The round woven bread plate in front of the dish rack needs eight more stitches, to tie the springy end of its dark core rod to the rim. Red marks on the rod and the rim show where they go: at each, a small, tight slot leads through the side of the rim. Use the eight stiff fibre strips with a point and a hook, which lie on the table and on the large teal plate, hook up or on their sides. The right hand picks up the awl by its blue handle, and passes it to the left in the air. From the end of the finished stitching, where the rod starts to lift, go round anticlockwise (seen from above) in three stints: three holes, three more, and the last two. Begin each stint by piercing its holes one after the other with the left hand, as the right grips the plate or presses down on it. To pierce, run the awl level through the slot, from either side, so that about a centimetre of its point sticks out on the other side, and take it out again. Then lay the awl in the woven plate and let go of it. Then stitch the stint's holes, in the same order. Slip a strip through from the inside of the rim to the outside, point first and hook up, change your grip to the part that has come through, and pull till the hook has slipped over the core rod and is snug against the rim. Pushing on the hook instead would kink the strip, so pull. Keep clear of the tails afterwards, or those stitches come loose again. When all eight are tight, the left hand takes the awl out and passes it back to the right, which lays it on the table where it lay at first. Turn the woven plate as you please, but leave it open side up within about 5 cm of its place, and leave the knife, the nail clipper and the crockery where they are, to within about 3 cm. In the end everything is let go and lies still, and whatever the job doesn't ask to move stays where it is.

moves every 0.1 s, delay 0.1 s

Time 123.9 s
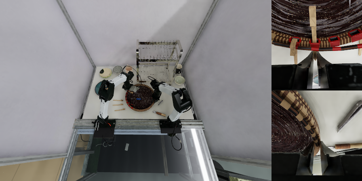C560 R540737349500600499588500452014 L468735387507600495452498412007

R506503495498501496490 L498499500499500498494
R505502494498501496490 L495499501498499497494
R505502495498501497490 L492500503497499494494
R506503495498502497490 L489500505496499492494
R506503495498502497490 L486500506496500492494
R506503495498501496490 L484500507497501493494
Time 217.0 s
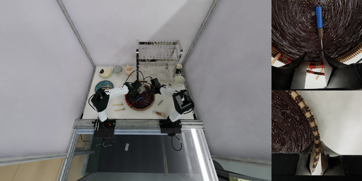C560 R542736378493585552598498518014 L489726358527595516544503410034

R502503496 L468479484496519501500
R502503496 L466474485497520500500
R502503496 L465473485497521499500
R502503496 L469478485496519499500
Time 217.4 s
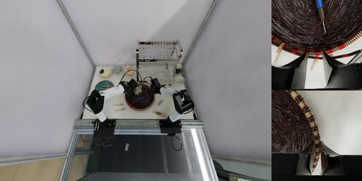C560 R542736378493585552598498518014 L478722356526596510528503404034

R502503496 L464481483496520500500
R502503496 L463485481496521500500
R502503496 L470489482496517499500
R502503496 L470496483496514498500
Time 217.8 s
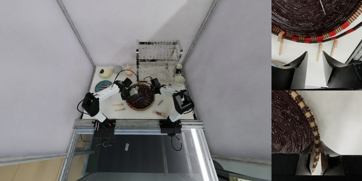C560 R542736378493585552598498518014 L466720353524597505513502401034

R502503496 L474503485497512497500
R502503496 L476507485497510497500
R502503496 L481508488498507496500
R502503496 L489505492499506495500
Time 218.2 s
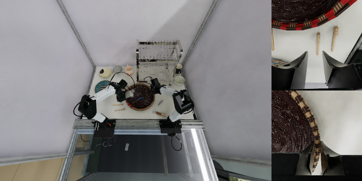C560 R542736378493585552598498518014 L457723350521598500506499400034

R502503496 L494505495500504494500
R502503496 L497504497500503493500
R502503496 L499502499501502493500
R502503496 L501500499501502493500
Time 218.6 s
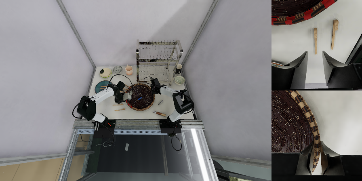C560 R542736378493585552598498518014 L453727348521598499504498400034

R502503496 L502499500501502493500
R502503496 L502499500501502493500
R502503496 L501499499501502493500
R502503496 L502498499500501494500
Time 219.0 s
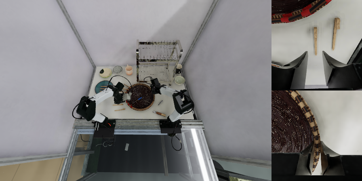C560 R542736378493585552598498518014 L452730348521598499503498400034

R502503496 L504495499500501494500
R502503496 L506493500500501493500
R502503496 L506493500500501494500
R502503496 L506493499500501494500
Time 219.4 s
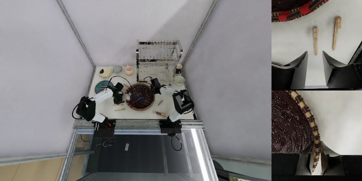C560 R542736378493585552598498518014 L451731348522598499503499400034

R502503496 L506493499500501494500
R502503496 L505493499500501495500
R502503496 L504495499500501496500
R502503496 L502497499
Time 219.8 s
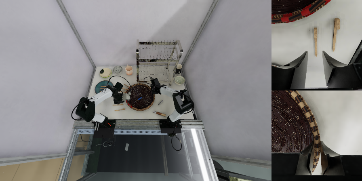C560 R542736378493585552598498518014 L452729348526597500502499400034

R502503496
R502503496
R502503496
R502503496
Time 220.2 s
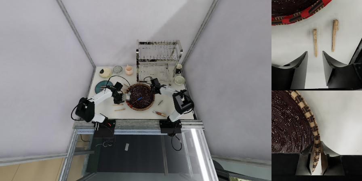C560 R542736378493585552598498518014 L452729348527596499502498400034

R502503496 L499510500
R502503496 L498520500
R502503496 L498520500
R502503496 L498524501
R502503496 L500524504500499500500
R502503496 L501522504
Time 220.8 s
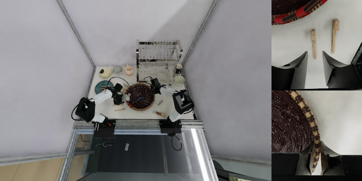C560 R542736378493585552598498518014 L452733347527596499502499400034

R502503496 L501522503
R502503496 L502519503
R502503496 L501516503
R502503496 L500516501
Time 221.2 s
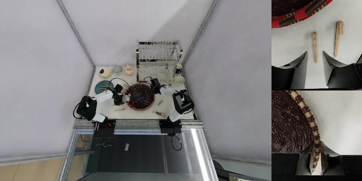C560 R542736378493585552598498518014 L452738348527596499502498400034

R502503496 L500516501
R502503496 L500516500
R502503496 L500517500
R502503496 L500517500
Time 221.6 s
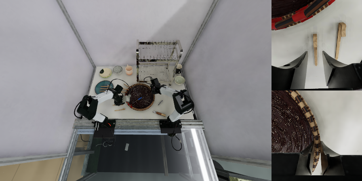C560 R542736378493585552598498518014 L452740348527596499502499400034

R502503496 L500517500
R502503496 L500514500
R502503496 L500511500
R502503496 L500508500
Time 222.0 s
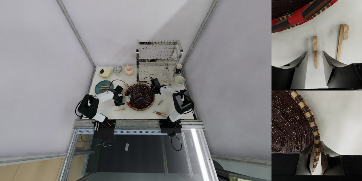C560 R542736378493585552598498518014 L452742348527596499502499400034

R502503496 L500508499
R502503496 L499508499
R502503496 L499507498
R502503496 L500505499
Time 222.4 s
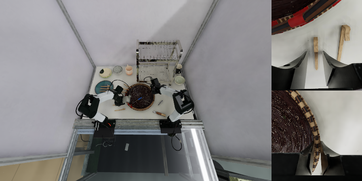C560 R542736378493585552598498518014 L452743348527596499502498400034

R502503496 L500503500
R502503496 L500503499
R502503496 L500502500500500500487
R502503496 L500502500500500500487
